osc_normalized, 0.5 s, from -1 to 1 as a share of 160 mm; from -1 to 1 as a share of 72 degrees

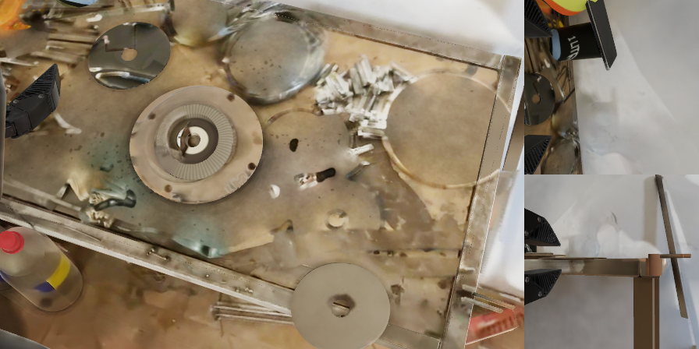R 150 -202 2, 96 26 0, 0 0 -100, 27. L 372 232 143, 95 -13 -28, -14 -99 -2, 103. Camera 66 -184 700, 38 18 -91, 32 -94 -5

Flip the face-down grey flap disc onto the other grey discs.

[0.052, 0.011, -0.002, 0.002, 0.001, 0.001, 0.47, 0.000, 0.000, 0.000, 0.000, 0.000, 0.000, -1.00]
